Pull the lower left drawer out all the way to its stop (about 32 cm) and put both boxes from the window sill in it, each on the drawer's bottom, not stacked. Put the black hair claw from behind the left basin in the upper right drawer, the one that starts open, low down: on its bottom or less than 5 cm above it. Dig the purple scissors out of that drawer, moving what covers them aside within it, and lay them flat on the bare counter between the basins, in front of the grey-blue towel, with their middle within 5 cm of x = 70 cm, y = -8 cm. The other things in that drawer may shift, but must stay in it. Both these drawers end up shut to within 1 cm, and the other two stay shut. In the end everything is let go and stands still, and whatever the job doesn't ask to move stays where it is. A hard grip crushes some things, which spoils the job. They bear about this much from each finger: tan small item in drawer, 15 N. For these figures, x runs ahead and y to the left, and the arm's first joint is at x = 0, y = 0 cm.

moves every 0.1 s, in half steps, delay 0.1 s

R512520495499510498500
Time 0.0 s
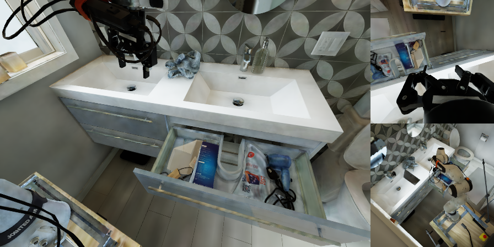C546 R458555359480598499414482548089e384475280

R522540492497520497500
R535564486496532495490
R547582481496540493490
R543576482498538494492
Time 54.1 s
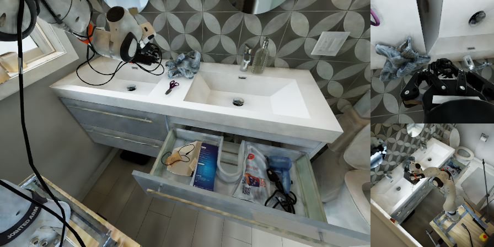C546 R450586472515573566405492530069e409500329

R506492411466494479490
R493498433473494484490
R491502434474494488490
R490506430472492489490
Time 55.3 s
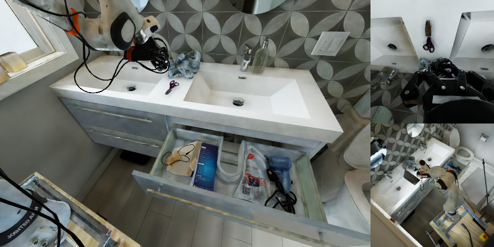C546 R466583437527587542407512535069e400486314

R492518423477488504490
R485514442481488503490
R482514442481486506490
R482516439481486508490
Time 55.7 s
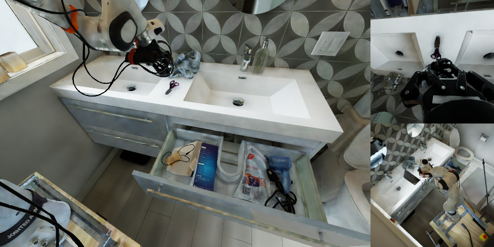C546 R470585425527590535408514536069e399483310

R486520428481486511490
R483516446484486509490
R485514445484486509490
R485516442484488509490
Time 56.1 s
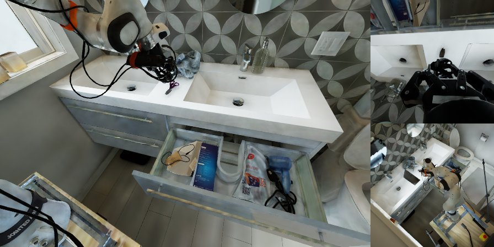C546 R474587413523593529407512536069e398482306

R488518434483488511490
R486514449487486509490
R490512445484486509490
R491512442484486509490
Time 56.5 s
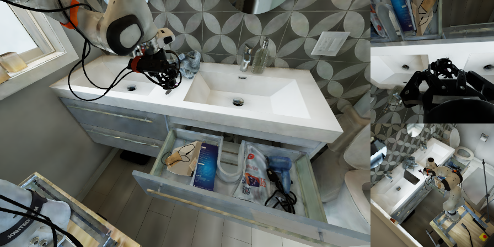C546 R477589402519595524407509536069e398480302

R493514433483488511490
R490512451485486510490
R492512447485486510490
R493512446485486510490
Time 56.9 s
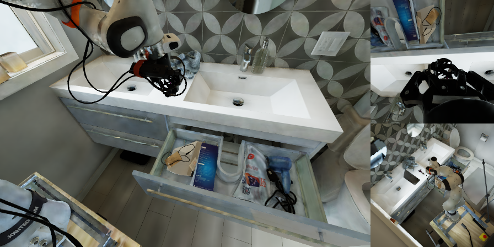C546 R480591390514597518407507537069e397480300

R497514434483486511490
R494510453487486509490
R494514450485486510490
R493518448483486511490
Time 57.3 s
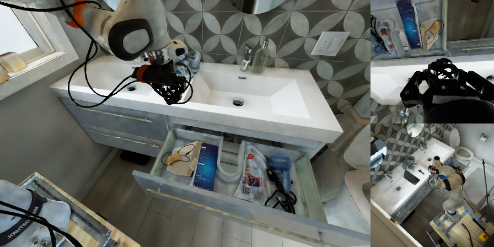C546 R483593379510599512408505538069e398479298

R497524437482488513490
R495520454485486510490
R495526451484486509490
R493534451482486510490
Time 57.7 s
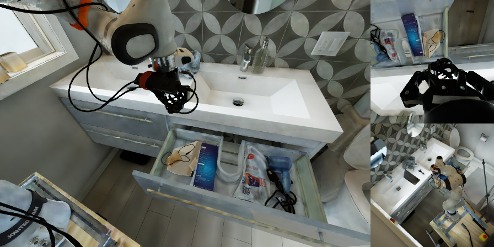C546 R485596368505600507408502539069e399479296

R495544441479486510490
R497538456481484508490
R497548456480484507490
R497558456477484507490
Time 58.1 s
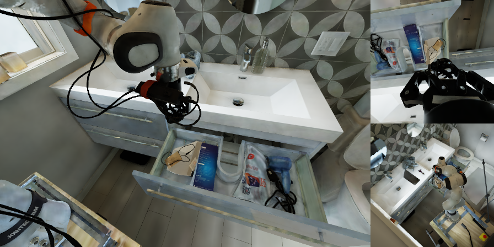C546 R484601358500600502409500540069e400479296

R496568449475484508490
R497558463478484505490
R496562464478484505490
R494568465475482505490
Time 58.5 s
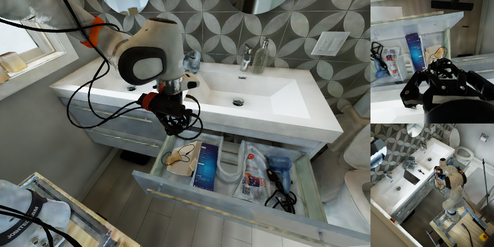C546 R484609349497600494409499541069e402480296

R493578461475484505490
R496566474480484504490
R496570474480486504490
R499574474479486503490
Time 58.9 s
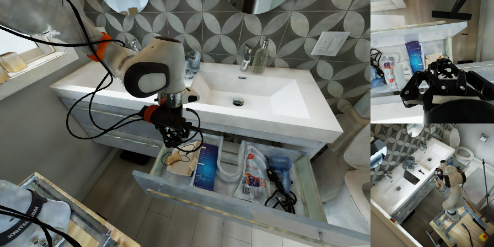C546 R482617341493599486408499539069e406482298

R498582467479486503490
R502570480482486500490
R501578483484486500490
R501582486484486500490
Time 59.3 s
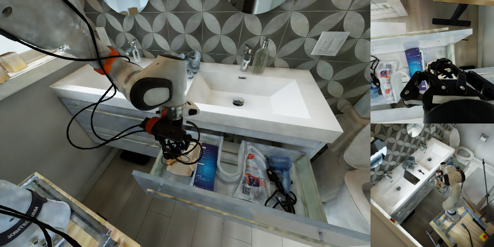C546 R480627333490597479408499539069e411485301

R500588484484486500490
R500598487487486500490
R499604490489486499490
R500598497492484499490
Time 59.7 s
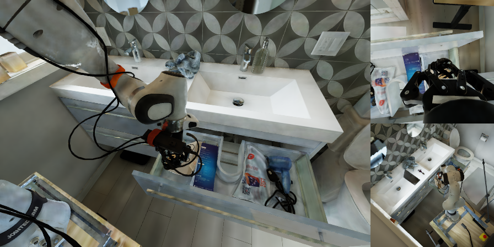C546 R479637327488596474408500540069e416489304

R502600499493484498490
R501600502496484498490
R501596504496484498490
R500572513496484498490
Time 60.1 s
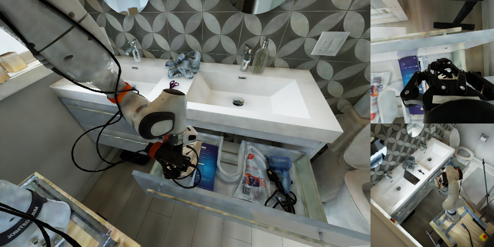C546 R478650323489596473408501540069e422494308

R500564516496484498490
R503558519497486500490
R503556519497486500490
R504550520497484500490
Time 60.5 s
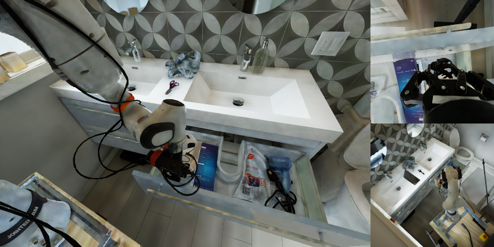C546 R478657321489595472408501540069e426498310

R505548522497484500490
R507544523497484500490
R508542525497484500490
R508540525497484500490
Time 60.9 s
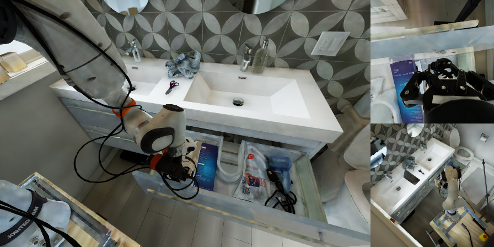C546 R477661320489595472408501540069e428500312

R506542526497484500490
R505542525497486500490
R505538527497486500490
R505534527497484500490
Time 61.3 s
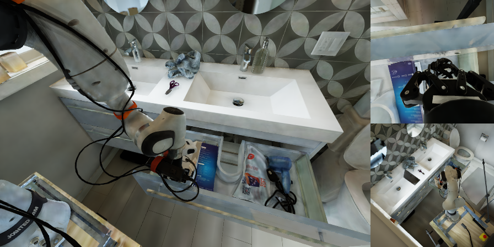C546 R477663319489595472408501540069e429502313

R506528529497484500490
R506524529497484500490
R505522530497484500490
R505522530497484500490
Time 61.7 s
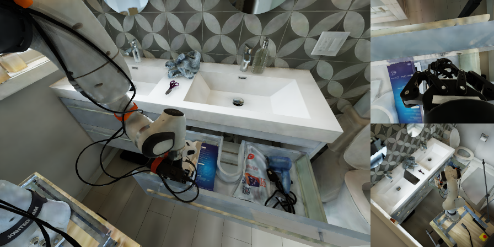C546 R477664319490595472408502539069e430503313

R503522529498488501490
R501518523498492501490
R500510513
hold
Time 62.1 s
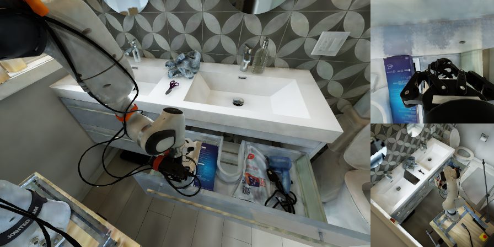C546 R478667323491595470406502534069e431505315

R500496497
R499494496
R496494495
R496494495
R496494495
R496494495
R496494495
R496494495
R495494497
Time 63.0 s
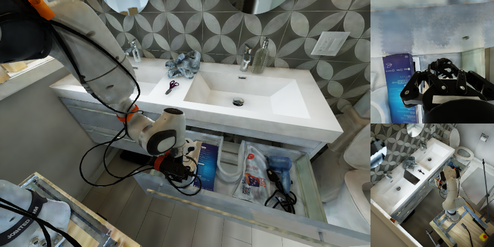C546 R478668323492595470406502534069e431506315

R496494498
R497494500
R497494500
R496496501
